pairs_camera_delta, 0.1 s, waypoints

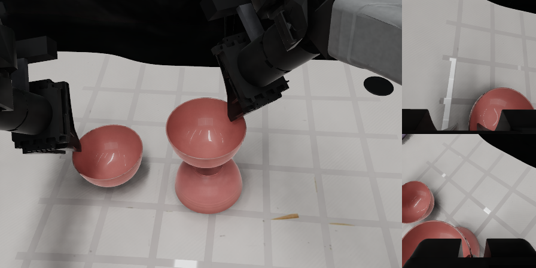R 51 -28 564, -44 23 87, 80 -35 49, 3. L -216 24 609, 17 9 98, 98 -12 -16, 26. Camera 544, -3 -64 -76

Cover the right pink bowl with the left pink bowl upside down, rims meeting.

R: position x=+3 y=+15 z=+7 rotation rx=-1.8 ry=+0.5 rz=-0.6 grip=-3 | L: position x=+6 y=+13 z=+19 rotation rx=-0.3 ry=+0.2 rz=+0.5 grip=-1
